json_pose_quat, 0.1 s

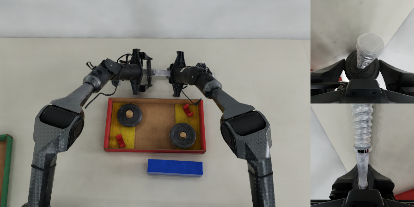R 546 -61 33, 52 37 -77, -84 6 -53, 24. L 540 26 49, 42 -59 -69, 86 2 51, 94. Camera 11 0 909, 42 0 -91, 2 -100 1
{"right": {"position": [0.546, -0.061, 0.033], "rotation": [0.329, -0.683, 0.649, -0.065], "gripper": 0.024}, "left": {"position": [0.540, 0.026, 0.049], "rotation": [0.395, 0.699, 0.595, -0.034], "gripper": 0.094}}

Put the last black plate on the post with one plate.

{"right": {"position": [0.551, -0.058, 0.065], "rotation": [0.330, -0.697, 0.630, -0.094], "gripper": 0.000}, "left": {"position": [0.541, 0.027, 0.062], "rotation": [0.400, 0.695, 0.597, -0.034], "gripper": 0.052}}
